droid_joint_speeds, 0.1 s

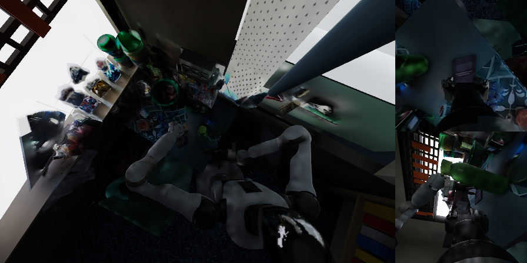R joints -171 -72 73 108 151 31 -31, 294 206 128, 23 96 -13, 20 -18 -96, 49. L joints 149 27 -77 -96 28 -33 47, 425 363 6, 1 0 -100, -24 97 0, 87. Camera 248 231 1192, 17 -1 -98, -8 -100 0

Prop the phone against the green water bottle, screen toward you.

[0.00, 0.00, 0.00, 0.00, 0.00, 0.00, 0.00, 0.53, -0.22, -0.19, -0.01, -0.19, -0.12, -0.14, 0.17, 0.55]
